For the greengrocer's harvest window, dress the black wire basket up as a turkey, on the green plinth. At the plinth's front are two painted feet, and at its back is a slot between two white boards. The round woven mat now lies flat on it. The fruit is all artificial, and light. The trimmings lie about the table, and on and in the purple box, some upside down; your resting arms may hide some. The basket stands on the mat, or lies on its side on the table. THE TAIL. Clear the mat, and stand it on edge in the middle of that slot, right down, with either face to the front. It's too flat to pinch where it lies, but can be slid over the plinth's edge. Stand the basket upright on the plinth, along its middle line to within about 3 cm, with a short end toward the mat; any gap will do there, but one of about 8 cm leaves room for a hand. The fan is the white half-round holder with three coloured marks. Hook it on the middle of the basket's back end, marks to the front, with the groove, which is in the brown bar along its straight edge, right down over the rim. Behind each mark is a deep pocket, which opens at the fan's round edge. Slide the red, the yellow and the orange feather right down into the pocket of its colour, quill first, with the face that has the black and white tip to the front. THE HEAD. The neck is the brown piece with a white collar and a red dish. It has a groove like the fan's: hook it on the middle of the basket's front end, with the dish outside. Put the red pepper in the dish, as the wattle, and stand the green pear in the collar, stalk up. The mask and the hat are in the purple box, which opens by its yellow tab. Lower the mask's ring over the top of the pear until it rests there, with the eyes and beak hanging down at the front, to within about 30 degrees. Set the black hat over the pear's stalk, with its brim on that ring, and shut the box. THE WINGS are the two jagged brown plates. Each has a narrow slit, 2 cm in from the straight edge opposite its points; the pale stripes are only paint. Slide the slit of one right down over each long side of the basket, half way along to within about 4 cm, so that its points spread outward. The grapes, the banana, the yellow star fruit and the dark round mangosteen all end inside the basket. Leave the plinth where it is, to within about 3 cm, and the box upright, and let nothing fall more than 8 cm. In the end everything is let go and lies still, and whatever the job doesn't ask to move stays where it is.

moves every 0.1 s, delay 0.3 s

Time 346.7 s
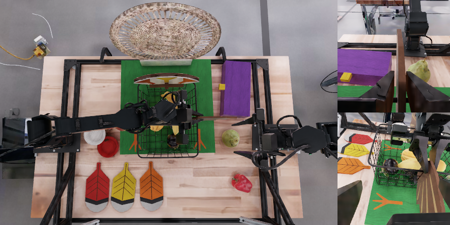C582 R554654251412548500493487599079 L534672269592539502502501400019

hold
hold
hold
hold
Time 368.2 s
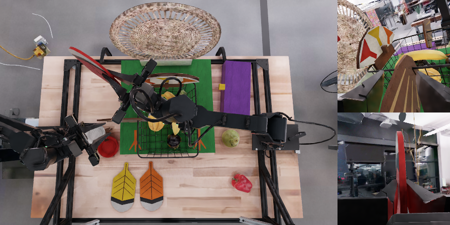C582 R464612291419466548550504586006 L453661258589512543536540416032

L500514484506513514500
L500515485506513513500
L500515485506513513500
L500516484506513514500
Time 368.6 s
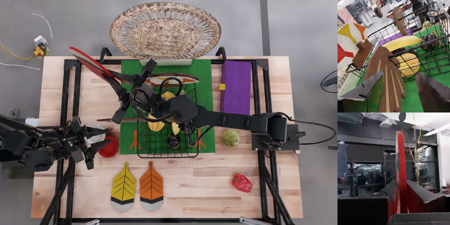C582 R464612291419466548550504586006 L453667252593528526508552415032

L500515484506513514500
L501517484506513514500
L501517485506513514500
L500517485506513514500
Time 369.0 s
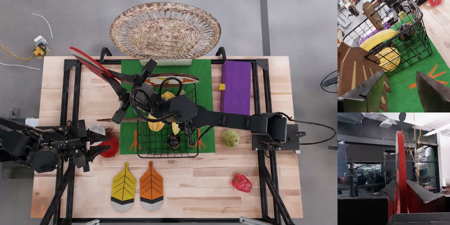C582 R464612291419466549550504586006 L453673246589543513483558420032

L501517485506513513500
L501517485506513513500
L501518485506513514500
L500518486506513514500
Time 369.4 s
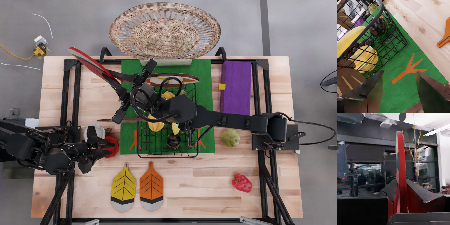C582 R464612291419466549550504586006 L453680241581558503461558429032

L500518486506513514500
L501518486506513514500
L502518486506513513500
L501519486506513513500
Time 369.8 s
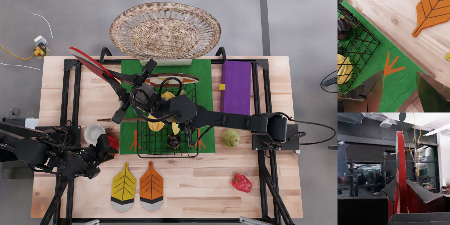C582 R464612291419466549550504586006 L454688234565575495435552445032

L501520486506513514500
L500521487506513514500
L501521487506513513500
L501521487506513513500
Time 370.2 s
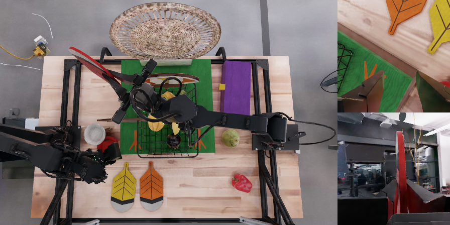C582 R464612291419466548550504586006 L454695230551586491419543460032

L501521488506513514500
L501522489506513514500
L500521490506512513500
L500513493504508508500
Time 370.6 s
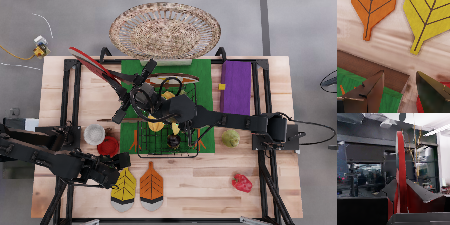C582 R464612291419466548550504586006 L455705224529595492406527481032

L501510494503507506500
L501511495503507506500
L500512495503506507500
L500509496503505506500
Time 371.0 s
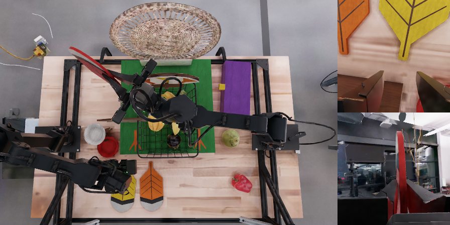C582 R464612291419466548550504586006 L455710222515599495401515494032

L501505496501503503500
L501505497501503502500
L500505498501503502500
L500505498501503503500
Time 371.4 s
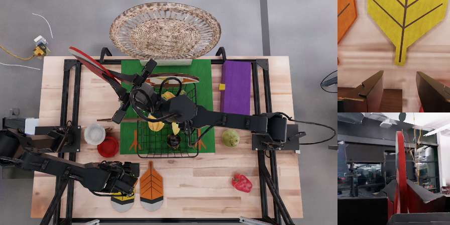C582 R464612291419466548550504586006 L455715220507600498400507502032

L500505498501502503500
L500505498501502503500
L500505498501503503500
L500502499
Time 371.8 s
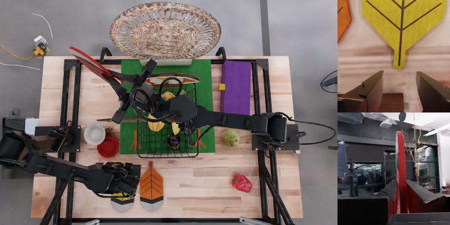C582 R464612291419466548550504586006 L455717219503600499400503506032

hold
hold
hold
hold
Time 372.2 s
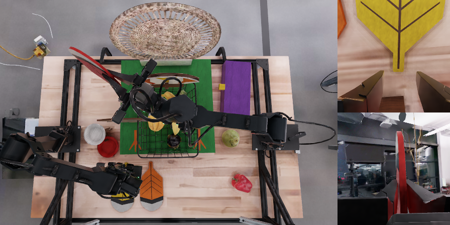C582 R464612291419466548550504586006 L455718219500600500400500509032

R499501501501499499495
R498501504502496498495
R496503508502493497495
R496504511503489495495
R497507512503486493495
R499509513502484491495
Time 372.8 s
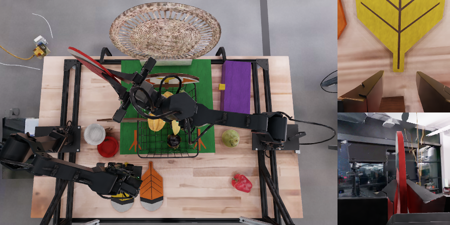C582 R464612292417467545547502588006 L455718219500600500400500509032

R503510513501483491495
R506511511500482491495
R509513511499483491495
R512512508498484491495
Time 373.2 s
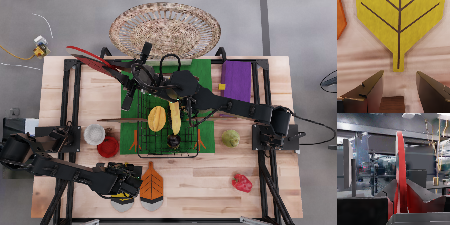C582 R463615297407475527529497596006 L455718219500600500400500509032

R511511506498486492495
R510508505498489495495
R507505503498494497495
R503502500
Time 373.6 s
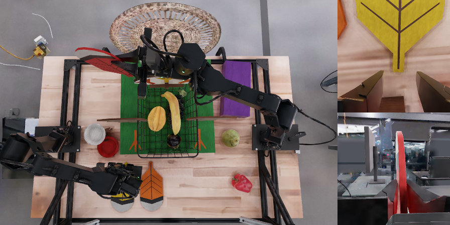C582 R467621302401487504504498600006 L455718219500600500400500509032

hold
hold
hold
hold
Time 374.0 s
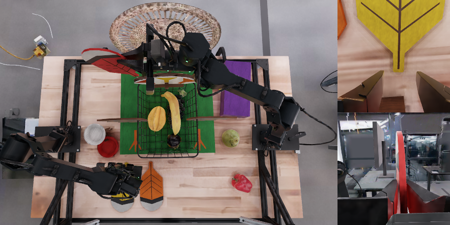C582 R469622302401490499499500600006 L455718219500600500400500509032

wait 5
R502504498501500498495
R504508495502500496495
R502510495502500495495
R500509498501500495495
R499508500500500495495
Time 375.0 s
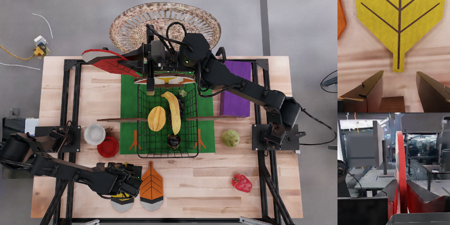C582 R470623302400492499499499600006 L455718219500600500400500509032

R500507500500500495495
R499509500500500494495
R499509500501500494495
R497510501501500494495
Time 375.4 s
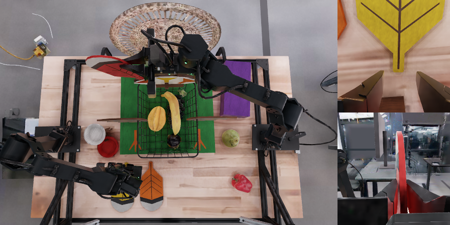C582 R470626301400499498498499600006 L455718219500600500400500509032

R496509500500500494495
R497507500500500494495
R496507499500500493495
R497509500500501494495
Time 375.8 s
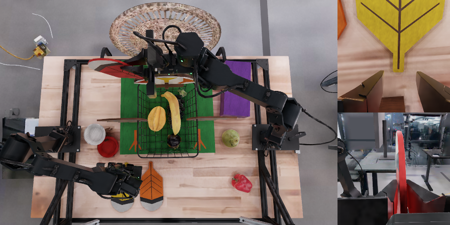C582 R470630301400507498498498600006 L455718219500600500400500509032

R499509501500501495495
R500507500500500497495
R502505500
R503505501
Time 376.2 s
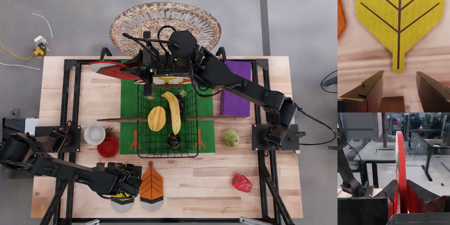C582 R469634301401517499499498600006 L455718219500600500400500509032

R504506501
R504505500
R504503500
R503503499
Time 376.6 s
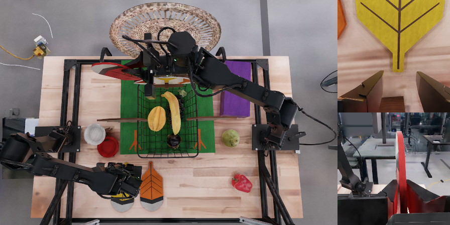C582 R470636301402518499499499600006 L455718219500600500400500509032

R503502500
R502502500
R502504500
R503504500
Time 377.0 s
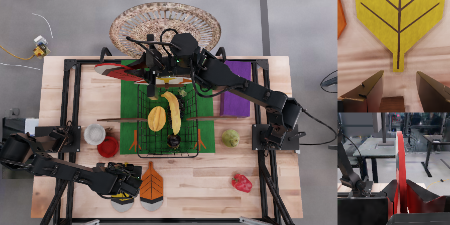C582 R471638301402518499499499600006 L455718219500600500400500509032

R503504500
R503503500
R503503501
R503504500
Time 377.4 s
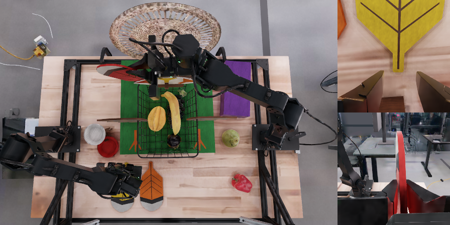C582 R472639301402518499499499600006 L455718219500600500400500509032

R503503500
R502501500
hold
hold
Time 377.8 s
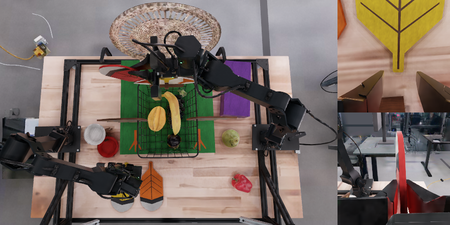C582 R473640301402518499498498600006 L455718219500600500400500509032

hold
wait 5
R500501501500500500527
R499500500500500500527
R499500500500500500521
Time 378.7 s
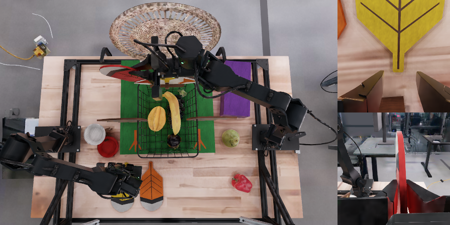C582 R474640301402517499498498600006 L455718219500600500400500509032

R500499500500500500505
hold
hold
hold
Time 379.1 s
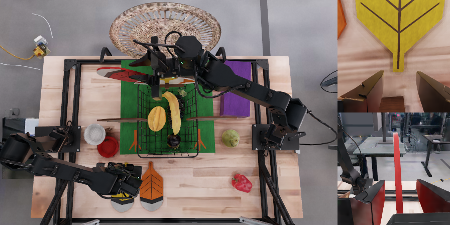C582 R474641301402518499498498600031 L455718219500600500400500509032

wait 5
R509498500
R530495501
R547494501
R541497499
R520500499
R505500499
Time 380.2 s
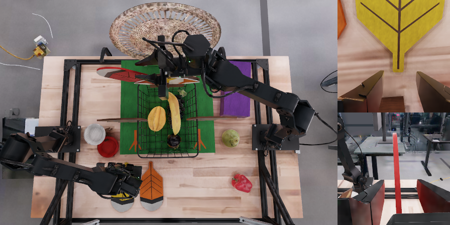C582 R481639301402518499499499600031 L455718219500600500400500509032

hold
hold
hold
hold
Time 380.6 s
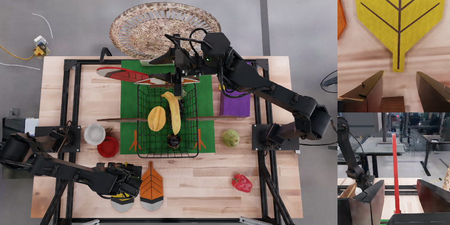C582 R489638301402518499499499600032 L455718219500600500400500509032

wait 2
R500501499
R499500494501503501500
R500499489501506502500
R502497484501509504500
R505496480501510506500
R509496478500512507500
R514495477499514508500
R519496477497514509500
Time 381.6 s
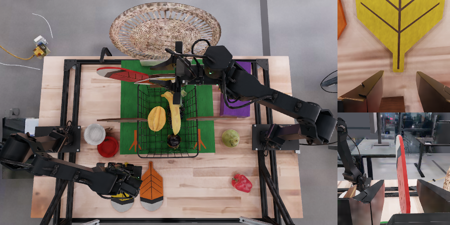C582 R490637296401514507507496600032 L455718219500600500400500509032

R524498478496514511500
R527500481495514511500
R529500483495512511500
R529501487495511510500
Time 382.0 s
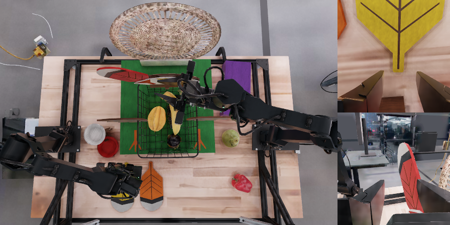C582 R497636285404502527527500596032 L455718219500600500400500509032

R526504490495509508500
R520503492496506506500
R512502496497504504500
R505501499
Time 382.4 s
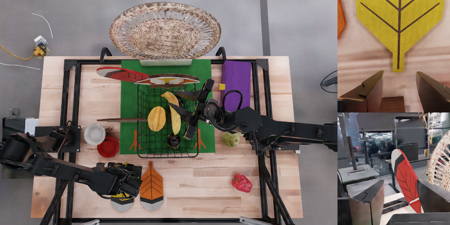C582 R507636279409492541540508591032 L455718219500600500400500509032

hold
hold
hold
hold
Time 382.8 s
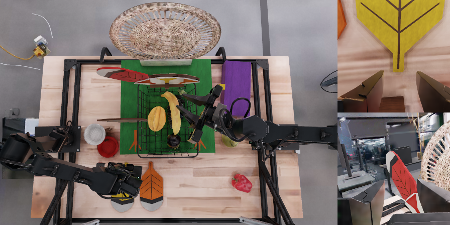C582 R511636278412489546545513588032 L455718219500600500400500509032

L500509499500499500508
L500517498500499500508
L501518498500500499506
L501514498
L500511499
L501509500
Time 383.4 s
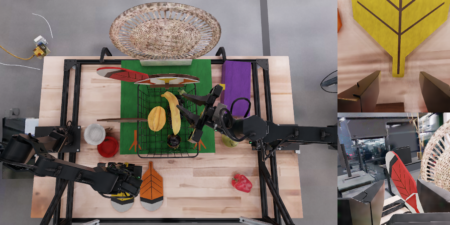C582 R511636278412489546545513588032 L455722218500600500400500508039

L501507500
L500506500
L500506500
L500505500
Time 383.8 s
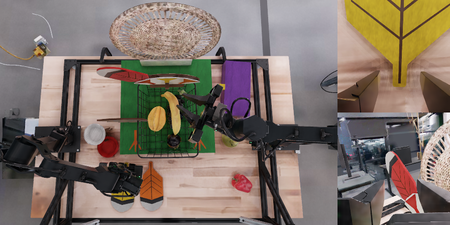C582 R511636278412489546545513588032 L455726218501600500400501508040

L501505500
L500505500
L501503501
hold
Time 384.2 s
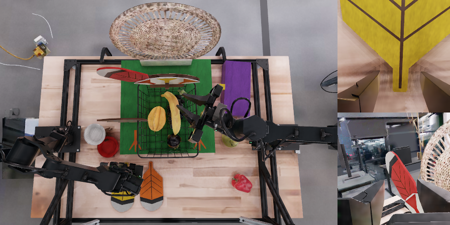C582 R511636278412489546545513588032 L455728218501600500400501508040

hold
hold
hold
L500500500500500501460
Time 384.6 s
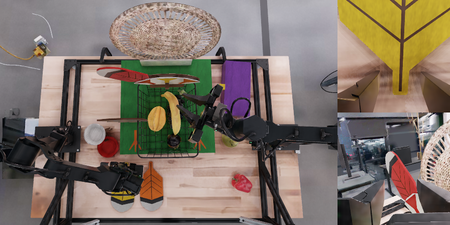C582 R511636278412489546545513588032 L455729218501600500400501508040

L500500500500500500460
L500500500500500500473
L499500499500500500486
L500500499500500500486
L500500500501500500486
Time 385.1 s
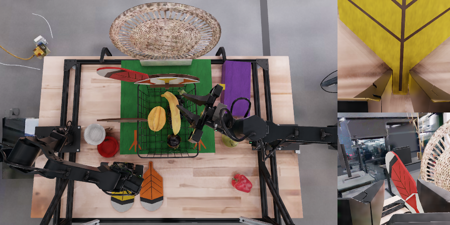C582 R511636278412489546545513588032 L455729218501600499400501508016

hold
hold
hold
hold
hold
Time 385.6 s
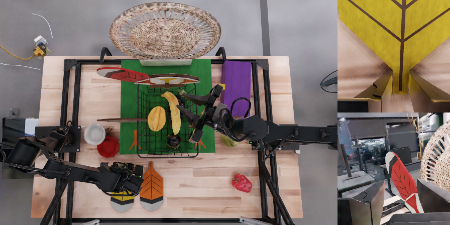C582 R511636278412489546545513588032 L455729218501600500400501508016

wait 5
L512485497498498495490
L539444489495494480490
L560391484491489464490
L557352489486485456490
L534350499485484459490
L512390505488489472490
L502453504494495488490
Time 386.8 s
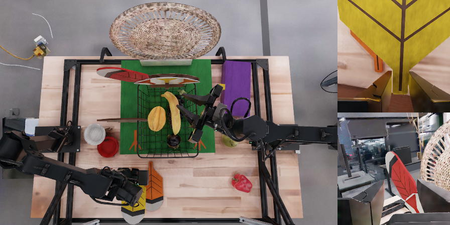C582 R511636278412489546545513588032 L471701214533594494406533497016

L500491502
hold
hold
hold
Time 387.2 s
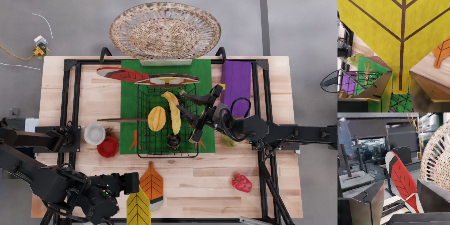C582 R511636278412489546545513588032 L478666215563577490423561479016

hold
L504498504499497498490
L515490518498488493490
L528479539495474486490
L536467559491462479490
L535457574488455473490
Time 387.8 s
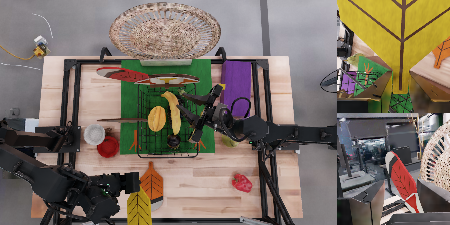C582 R511636278412489546545513588032 L479666216565576491425562477016

L527451587486450469490
L513447594484449465490
L497448593484451462490
L484453584486455463490
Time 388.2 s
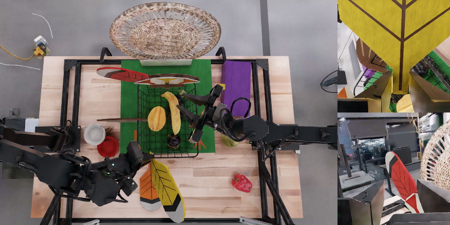C582 R511636278412489546545513588032 L493650245582549530479574436016

L477461570489462467490
L476471552492471473490
L483483531496483483490
L492494512498493493490
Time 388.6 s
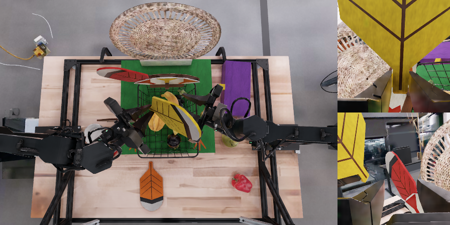C582 R511636278412489546545513588032 L490633275569521569549556433016

L498499502
hold
hold
hold
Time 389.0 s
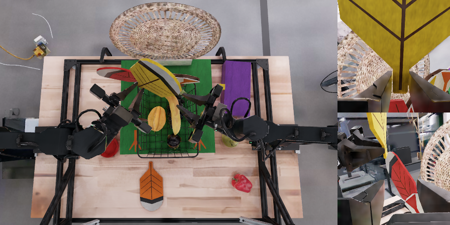C582 R511636278412489546545513588032 L484627286556512582573540444016

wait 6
L508520502499496499490
L520558505496488499490
L519571505496485499490
L509542502498491499490
L501510501
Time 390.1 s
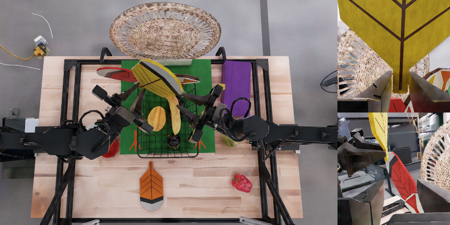C582 R511636278412489546545513588032 L488635287551513585577538448016

L499498500
hold
hold
hold
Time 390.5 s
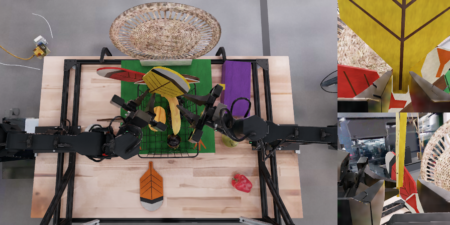C582 R511636278412489546545513588032 L490647287544514589581537454016

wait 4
R490497505
R473493515
R468492519
R481496512
R495500502
hold
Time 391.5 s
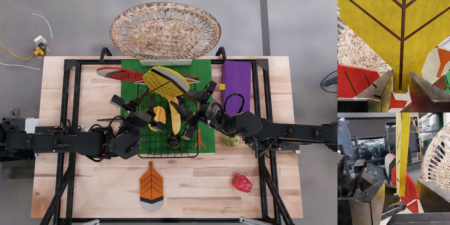C582 R503634283412489546545513588032 L490647288544514589581537454016

hold
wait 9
R500499500500500501468
R500499500500500501468
R500500500500500500480
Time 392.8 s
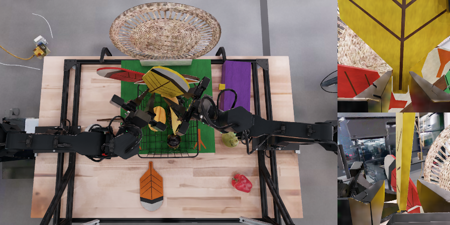C582 R502634283412489546545514589032 L490647288544514589581537454016

R499502500500500500495
R499500500500500500495
R499501500500500500495
hold
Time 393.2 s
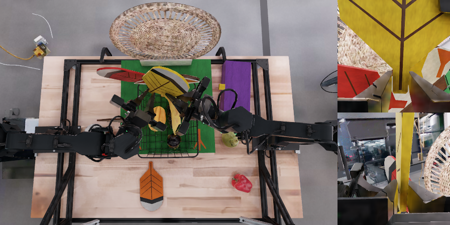C582 R502634283412488546544514589006 L490647288544514589581537454016

hold
hold
hold
L501500500500501500518
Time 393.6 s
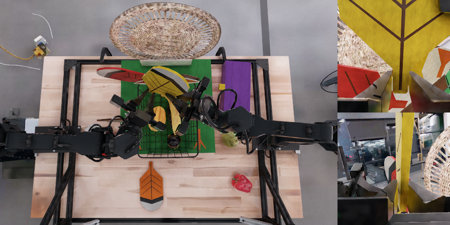C582 R502634283412488546545514588006 L490647288544514589581537454016

L501500500500500500518
L501500500500500500515
hold
hold
hold
